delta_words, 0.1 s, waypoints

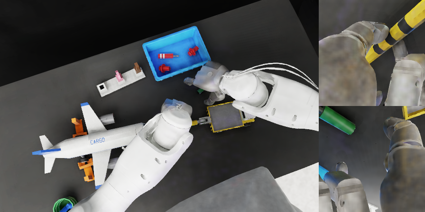R 135 955 249, -1 100 -1, 64 0 -76, 67, tips -52 -60 199, -48 -139 198, -19 -80 96, 0 -82 92, 20 -87 81. L 76 964 136, 5 95 -30, -6 30 95, 11, tips -39 91 191, -38 110 193, -17 78 100, 1 80 93, 21 83 84. Camera 998, 0 98 20, 100 0 0

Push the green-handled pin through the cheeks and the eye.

R down 3 away 3 tipaway 0 open 3t500500500i500500500l500500500 L right 0 tipaway 0 close 7t500500500i500501500m500500500
